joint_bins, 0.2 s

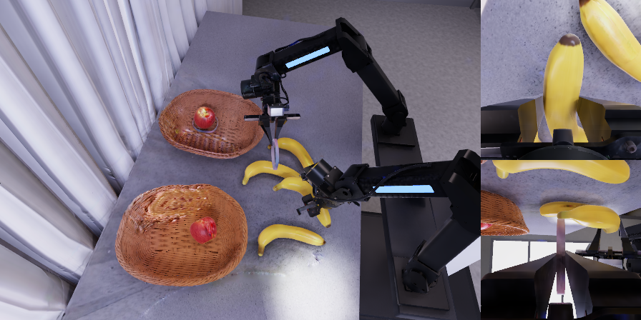R joints 1 133 100 -74 -61 -111, 389 -92 144, -16 88 -45, -98 -19 -2, 9. L joints -34 94 44 -23 8 23, 243 62 67, 15 -27 -95, 85 53 -1, 37. Camera 407 532 958, 7 -55 -83, -99 -13 0

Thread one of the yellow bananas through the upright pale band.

136 126 125 143 126 145 0 124 117 116 131 125 120 0
